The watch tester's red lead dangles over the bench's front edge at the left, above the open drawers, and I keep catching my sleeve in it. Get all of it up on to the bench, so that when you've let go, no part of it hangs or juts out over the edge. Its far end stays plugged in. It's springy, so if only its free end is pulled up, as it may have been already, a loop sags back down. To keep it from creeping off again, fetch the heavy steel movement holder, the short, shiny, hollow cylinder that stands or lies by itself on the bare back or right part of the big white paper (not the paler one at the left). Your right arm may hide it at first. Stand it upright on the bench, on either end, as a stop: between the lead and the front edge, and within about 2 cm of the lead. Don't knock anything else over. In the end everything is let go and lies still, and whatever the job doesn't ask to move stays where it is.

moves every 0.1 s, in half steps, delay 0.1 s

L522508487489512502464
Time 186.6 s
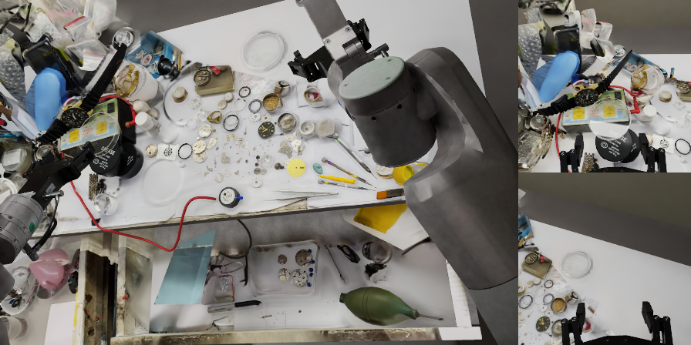C562 R470642343467559573592502540070e528633231 L361646319490558581600504509070e362636194

L545516473479522505464
L552514470477526506476
L553514472477526504493
L541516470476526510500
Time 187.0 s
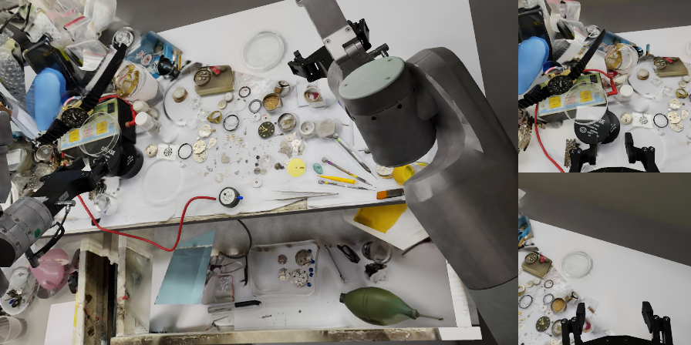C562 R470642343467559573592502540070e528633231 L372650313503571570599505491035e352630197

L543514471478528511500
L543516471478528511500
L543516471476526508500e432424556
L543516473476526508500e443426564
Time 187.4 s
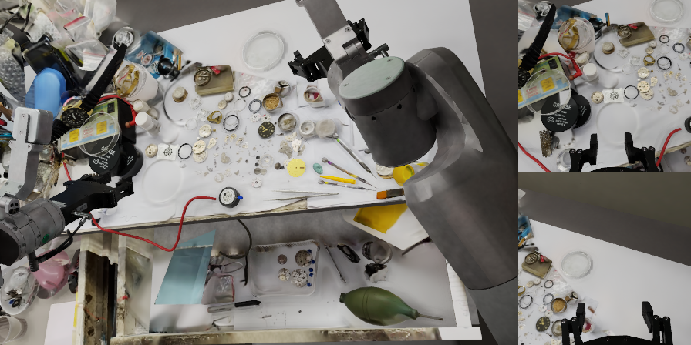C562 R470642343467559573592502540070e528633231 L383655305513583555595505470035e336616205

L538514476478526511500
L538512478480524509500
L531510483485520508500
L522508487487516506500
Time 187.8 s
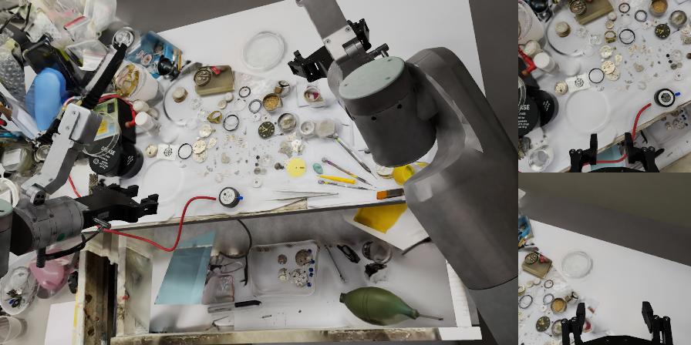C562 R470642343467559573592502540070e528633231 L393658299517591537588503452035e329604217

L511502496493508503500
L509502497495506503500
L513506492491508503500e496474526
L515504492494508501500e496472528
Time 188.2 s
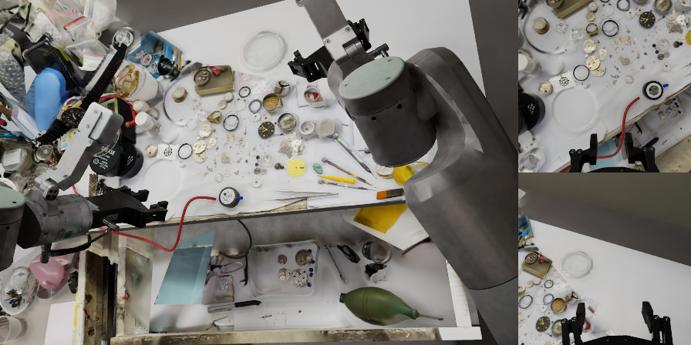C562 R470642343467559573592502540070e528633231 L395659297517593531585502448035e328600222

L511500498496506501500
L509502495493506503500
L511504496494506501500
L511504496496506501500
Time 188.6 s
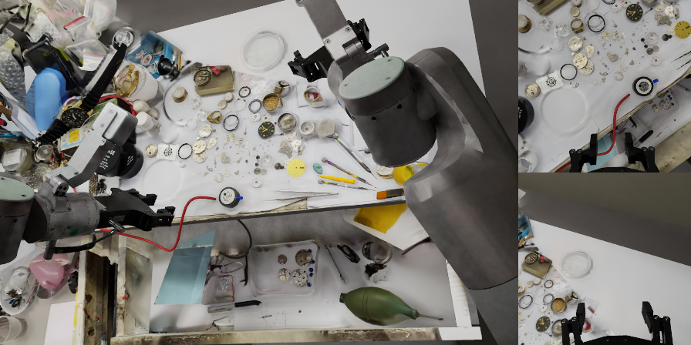C562 R470642343467559573592502540070e528633231 L398660295518595527583500444035e328596227

L507504497498504502500e497474520
L506500499e498478514
L497498504
hold
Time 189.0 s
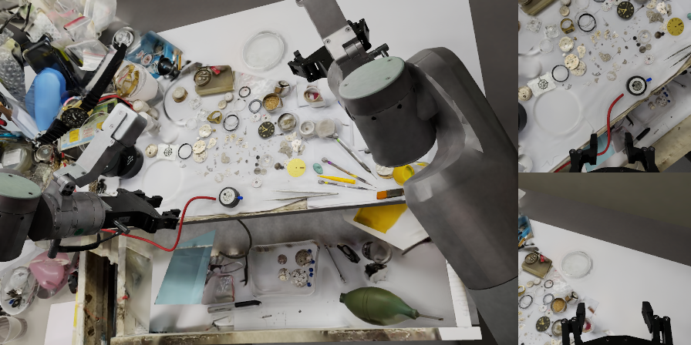C562 R470642343467559573592502540070e528633231 L399660295518595525581500442035e327594228

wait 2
L503526507505504497500
L506548511509506493500
L506554501505506493500
L503534496e494484501
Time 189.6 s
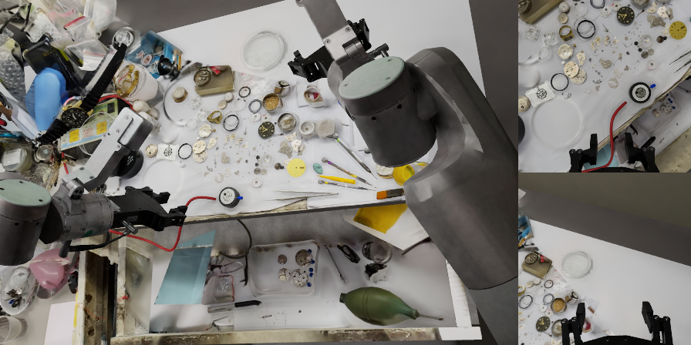C562 R470642343467559573592502540070e528633231 L401667297523593530579500439035e327595228

L500528500500502498500e495478507
L499524508504502499500
L497524504504502499500
L500522502502502498500
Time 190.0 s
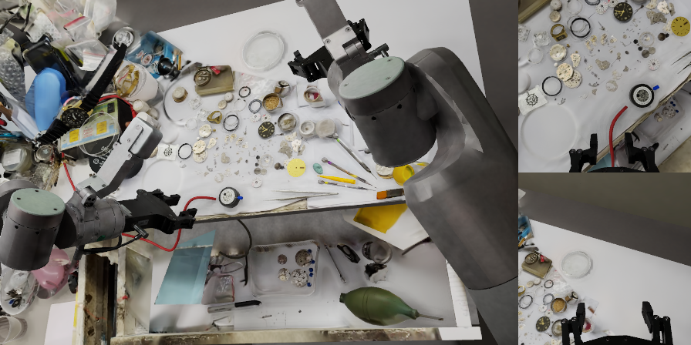C562 R470642343467559573592502540070e528633231 L401672298525591532578500437035e327594228

L500520500502502498500
L502518500e497490504
L502518498500502498500e499490506
L499514504502502498500
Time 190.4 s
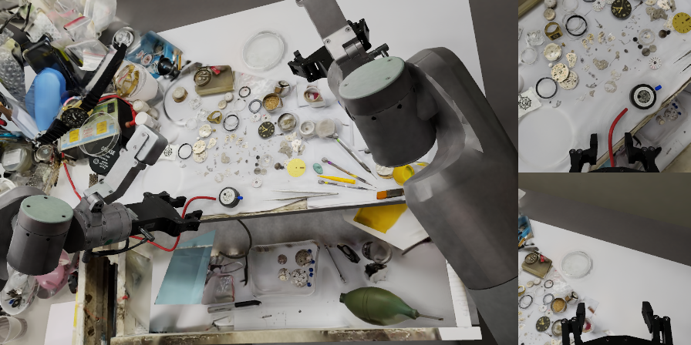C562 R470642343467559573592502540070e528633231 L401676298527591533577500436035e327593228

L501512504
L500508500
L502504498
hold
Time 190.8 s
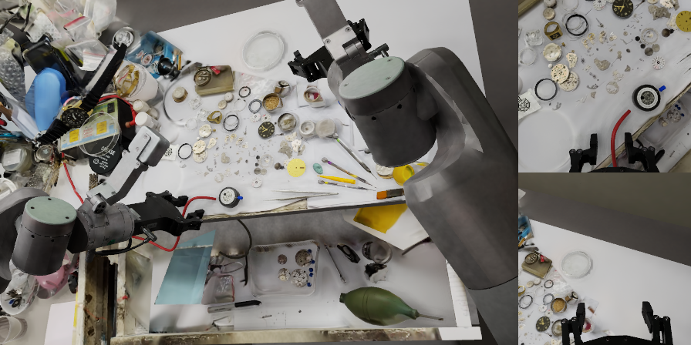C562 R470642343467559573592502540070e528633231 L401677299527590533577500436035e327593228

hold
L502502500500500498465
L502502500500500498465
L498502498500500500479
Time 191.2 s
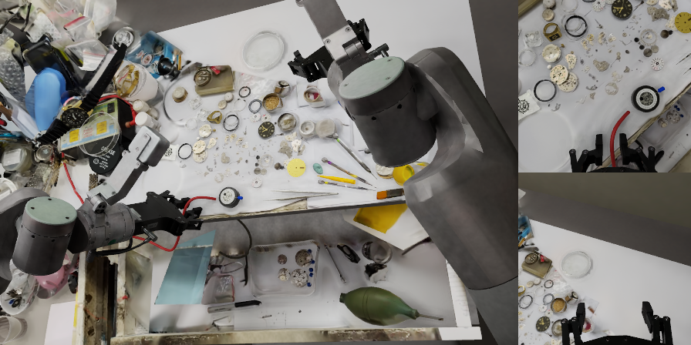C562 R470642343467559573592502540070e528633231 L402677299528590533577500436004e327593228

L498500500
hold
hold
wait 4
L495458507500494500497
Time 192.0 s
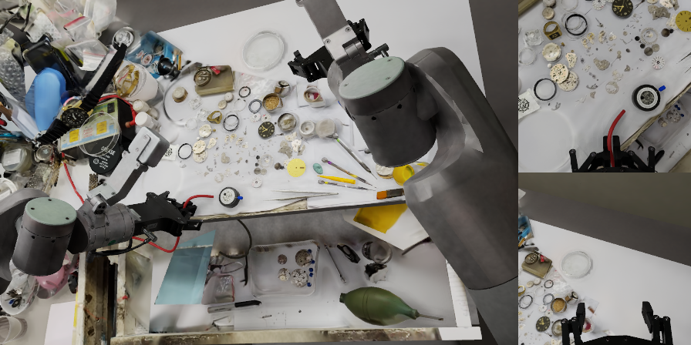C562 R470642343467559573592502540070e528633231 L401677299528590533577500436004e326592228

L487416516498488500497
L485390528502486500497
L483390530502486500497
L483410552500482498497
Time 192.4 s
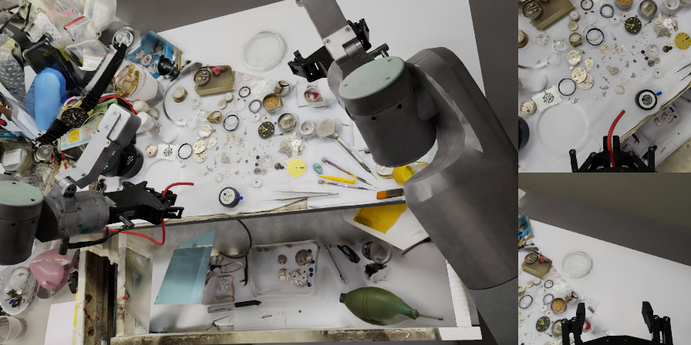C562 R470642343467559573592502540070e528633231 L398657302524591533584498446004e326588230

L481428578500476500497
L484462585500476500497e519476556
L489486581500480498497e522478554
L486502571498482500497
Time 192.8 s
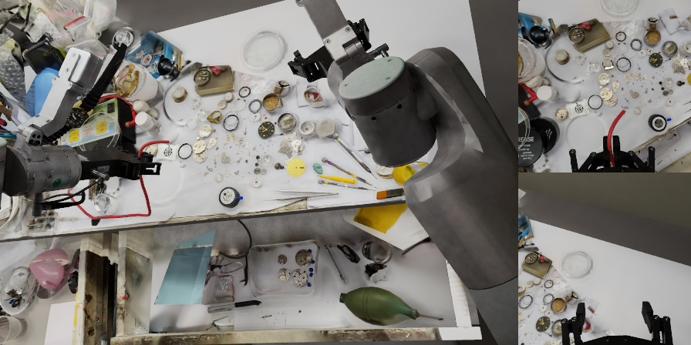C562 R470642343467559573592502540070e528633231 L395651316520591536591497459004e328586236

L491516565498484500497
L494532562498484500497
L495538556498484500497
L499552544498488500497e527506535
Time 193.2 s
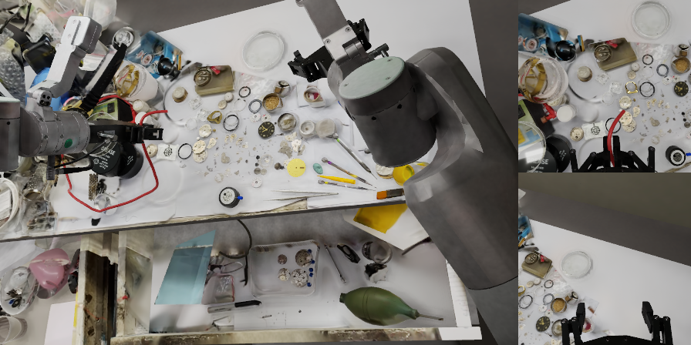C562 R470642343467559573592502540070e528633231 L393655329516591537595496470004e333586244

L501558533498492500497e524506528
L500552524498494502497
L502530514
L505528505
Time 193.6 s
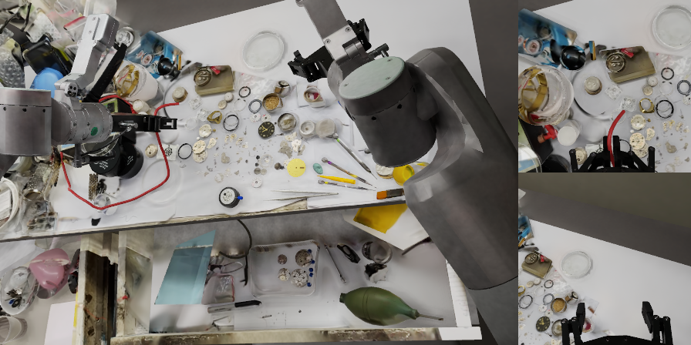C562 R470642343467559573592502540070e528633231 L393665335514592537597496474004e338589249

L503528505498498500497
L506530501
L506524501
L504520501
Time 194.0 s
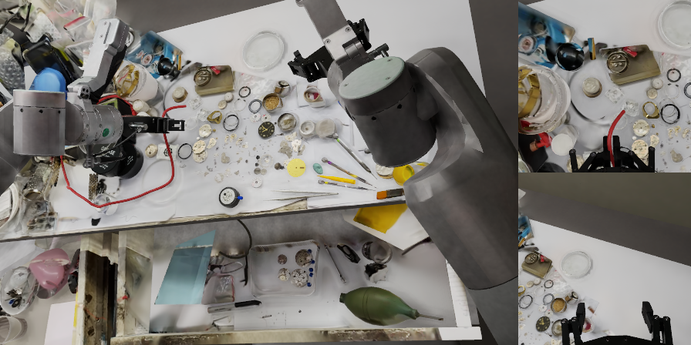C562 R470642343467559573592502540070e528633231 L394669335514592537597495475004e339590250

L502518500
L504518501
L504518501
L504518501500498500497
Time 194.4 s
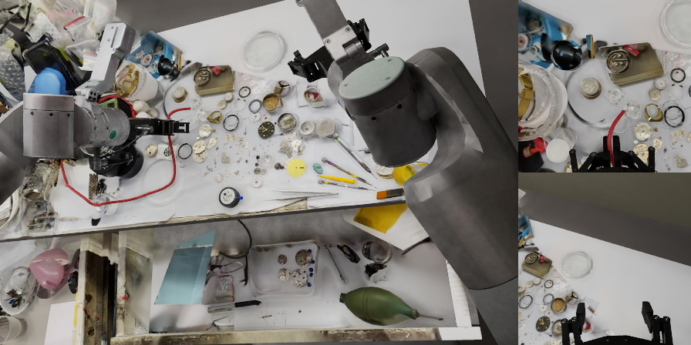C562 R470642343467559573592502540070e528633231 L394673336514592537597495475004e340592250

L502512500
L502506498
hold
hold
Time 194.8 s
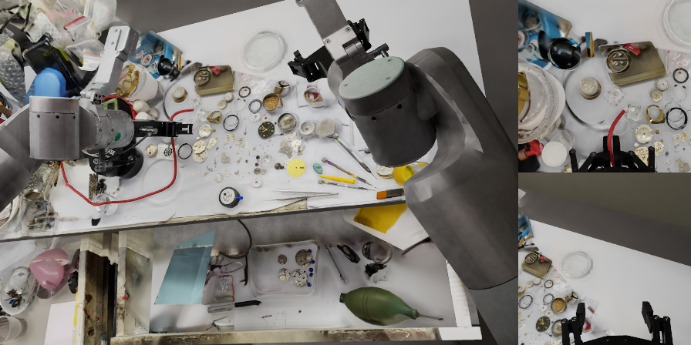C562 R470642343467559573592502540070e528633231 L394674336513592537597495476004e341592251

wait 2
L500500500500500500527
L500500500500500500527
L500500500500500500520
L500500500500500500505
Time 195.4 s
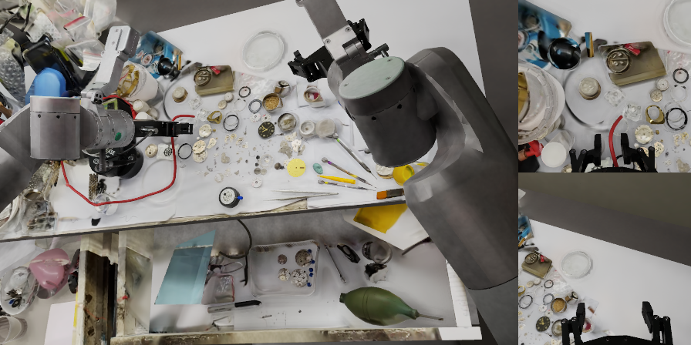C562 R470642343467559573592502540070e528633231 L394674336513592537597495476028e340592250

hold
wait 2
L496462489
L491424480
L470404483511500496500
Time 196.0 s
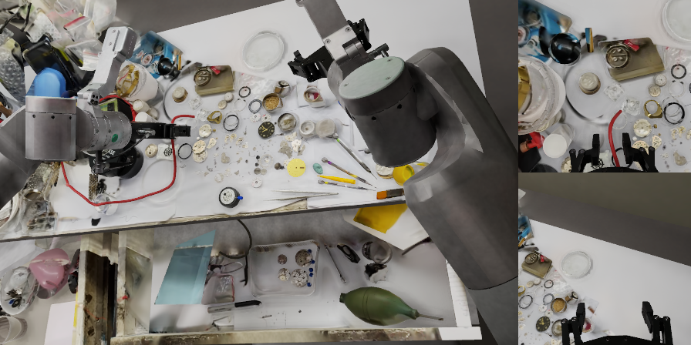C562 R470642343467559573592502540070e528633231 L393665333514592537597495476029e336589246

L450408482517500495500
L427424478521498493500
L420428481528498492500
L413434476527496494500
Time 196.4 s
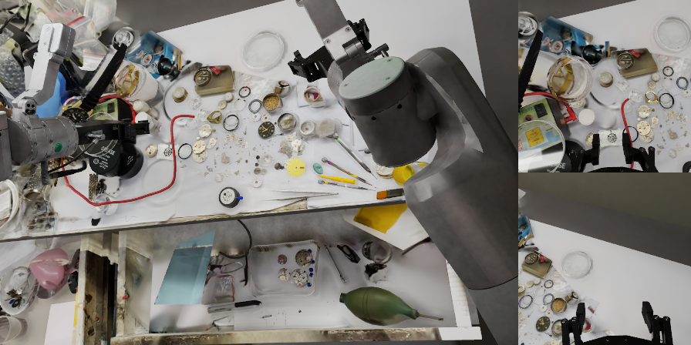C562 R470642343467559573592502540070e528633231 L381651330518585550597494476029e327584233

L417438472525498494500
L417438474526498492500
L413436476526496492500
L411436473525496494500
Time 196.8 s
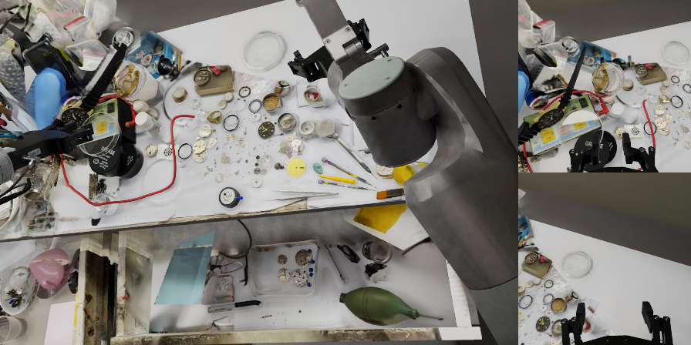C562 R470642343467559573592502540070e528633231 L365639325522572565597493476029e320578212

L413436474525496494500
L446464483513498496500
L481490493
hold
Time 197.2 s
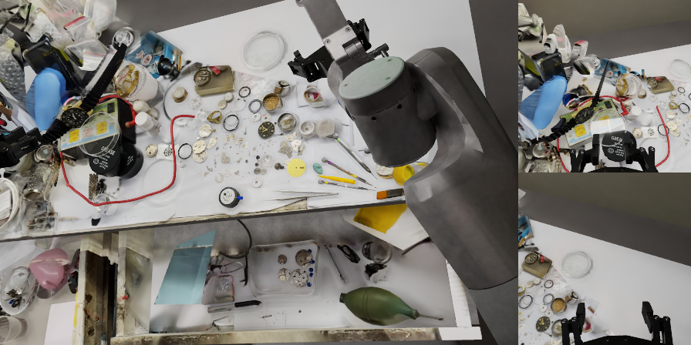C562 R470642343467559573592502540070e528633231 L354631322523564573597492476029e319573199

hold
hold
R525508486500496500481
R549518472498492498481
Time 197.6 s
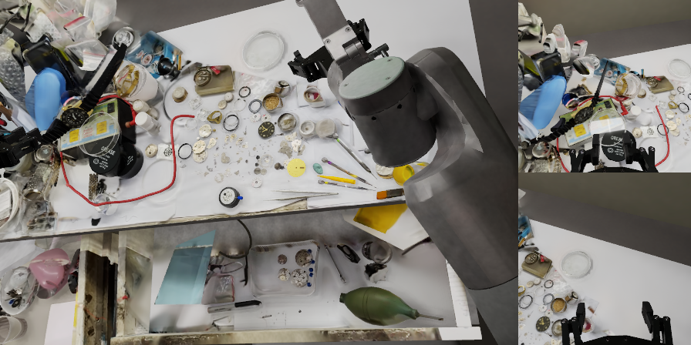C562 R471642342465558573591503541064e531631229 L354631322523564573597492476029e319573199

R569526465497492495487
R547520473499496496500
R549522474499496496500e564454468
R554522466498492498500e573440461
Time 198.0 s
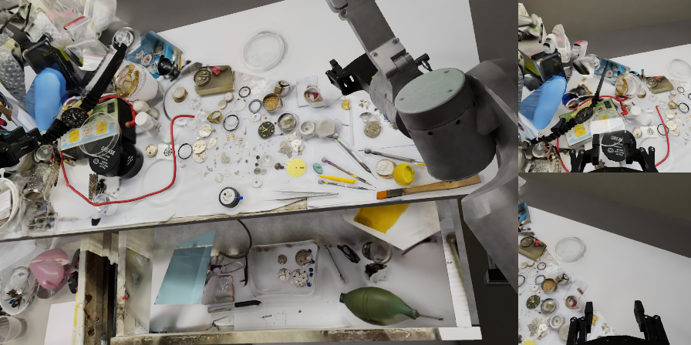C562 R480646336462559571589503545052e542624222 L354631322523564573597493476029e319573199

R571528463497490493500
R545524471495494495500
R547524471495496495500
R554522466498492498500
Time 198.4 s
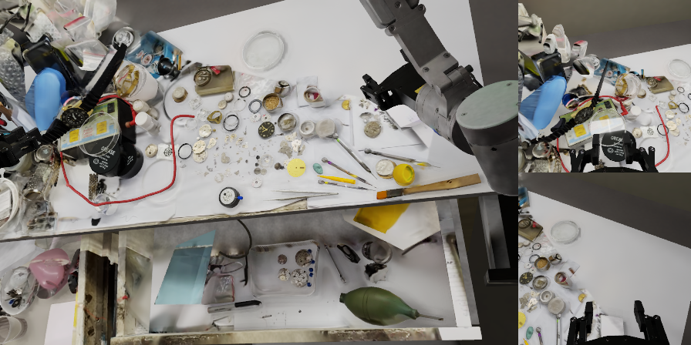C562 R491649331459560568586502550052e552614215 L354631322523564573597493476029e319573199

R567530462497492495500
R550528470495496495500
R547524471497496495500
R554520466498492498500
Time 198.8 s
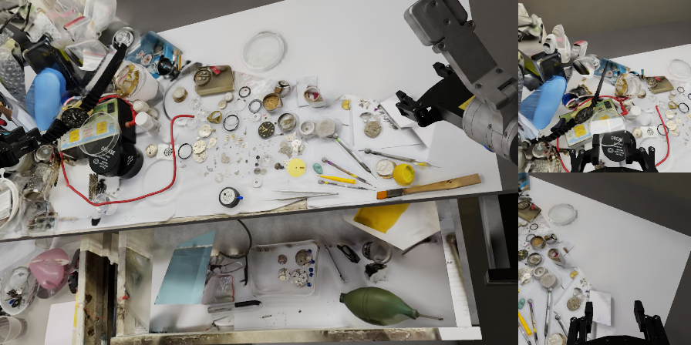C562 R500652325456561566584501555052e557606208 L354631322523564573597493476029e319573199

R565528464497492495500
R549524472497496495500
R540520476496496497500
R536514479
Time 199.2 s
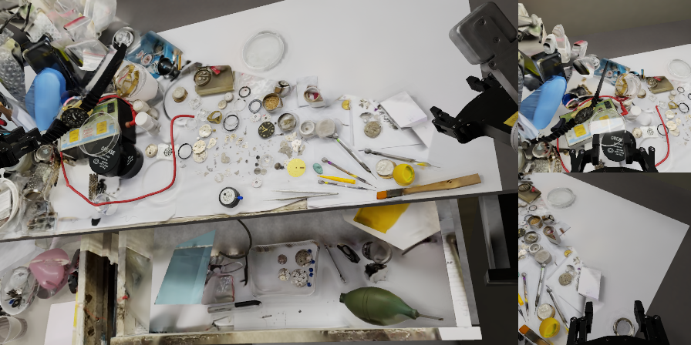C562 R510656319454563563581500559052e559599203 L354631322523564573597493476029e319573199

R537514482498496498500
R527512484
R524512488
R518508491498498498500
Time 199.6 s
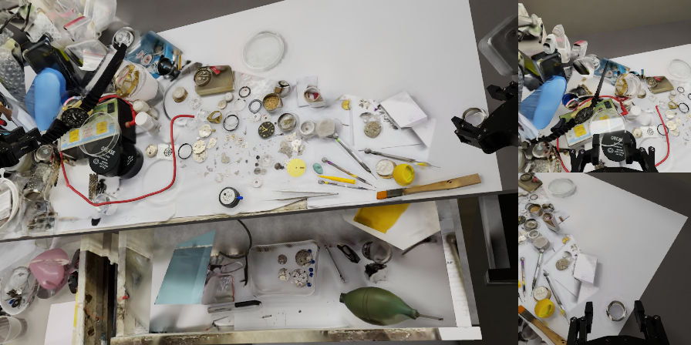C562 R516658316453563562580500561052e560596200 L354631322523564573597493476029e319573199

R516506490
R513504492
R513506492498498500500
R515506492
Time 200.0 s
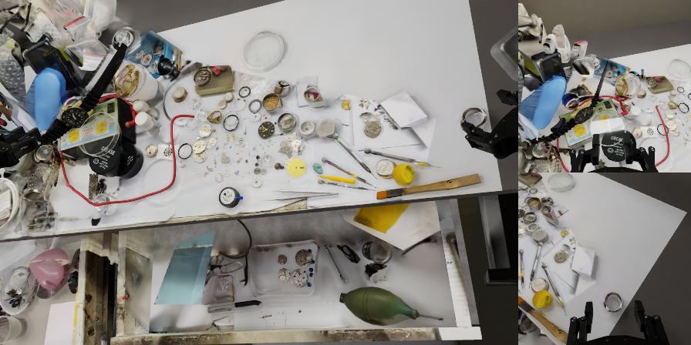C562 R518659315453564560579500562052e560595199 L354631322523564573597493476029e319573199

R513504496
R507502497
hold
hold
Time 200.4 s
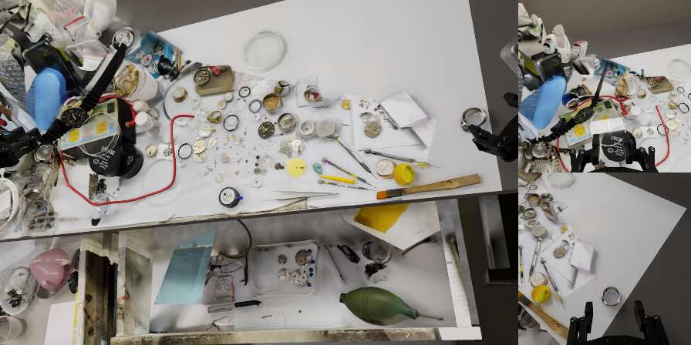C562 R520660314453564560579500562052e560595200 L354631322523564573597493476029e319573199

hold
R490524511
R483542519
R480542521
R487522516
R490518513502498500500
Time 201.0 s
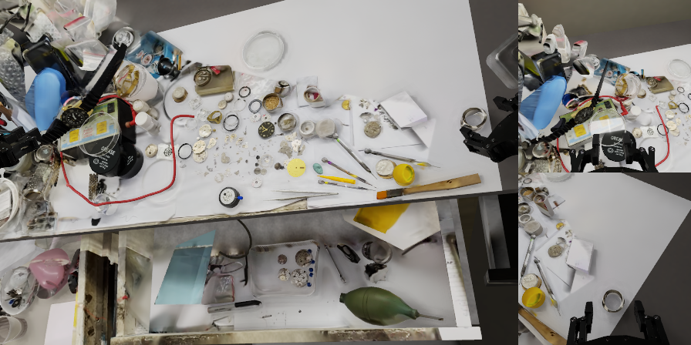C562 R517667317453565560579501562052e560598204 L354631322523564573597493476029e319573199

R490522513
R492522513
R492516511
R492512509
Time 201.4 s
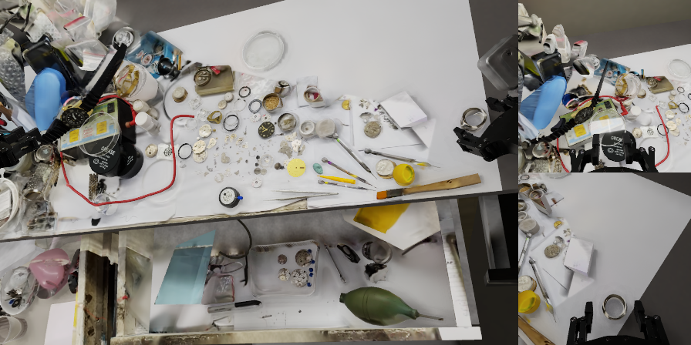C562 R515671319452564560578500562052e560600206 L354631322523564573597493476029e319573199

R493512507
R495512507
R495512507
R495512507
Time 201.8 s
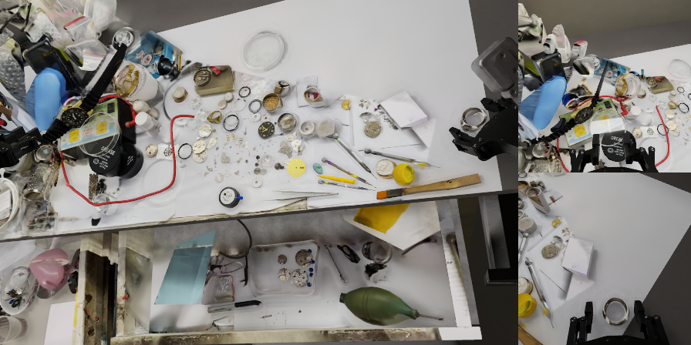C562 R514674320452564560578500562052e560602208 L354631322523564573597493476029e319573199

R497506506
R499502504
hold
hold
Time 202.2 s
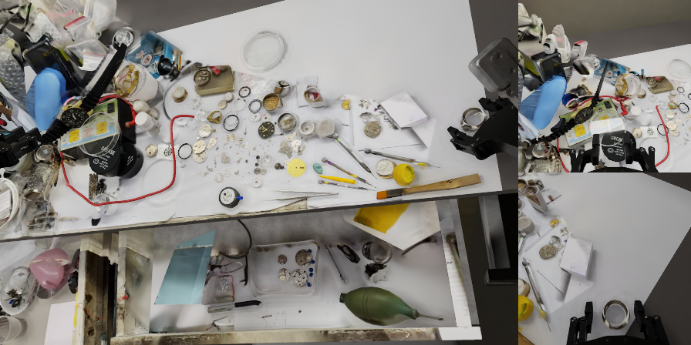C562 R514675321452564560578500562052e560603209 L354631322523564573597493476029e319573199

hold
R500500500500500498460
R500500500500500498460
R498500500500500500461
R498500500500500500469
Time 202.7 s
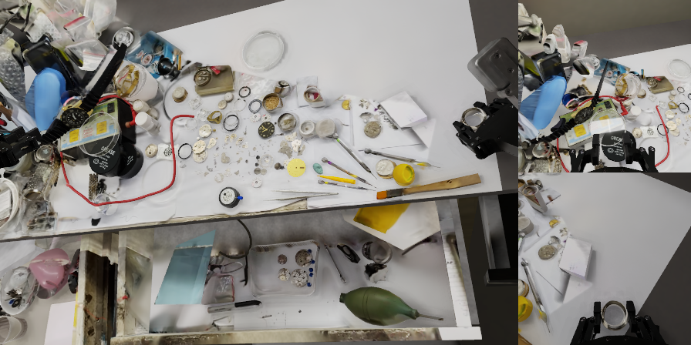C562 R514675321452564560578500562032e560603209 L354631322523564573597493476029e319573199

R498500500500500500469
R500500500500500500469
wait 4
R488456498500496500490
R478412496500494500490
R446406495502490500490
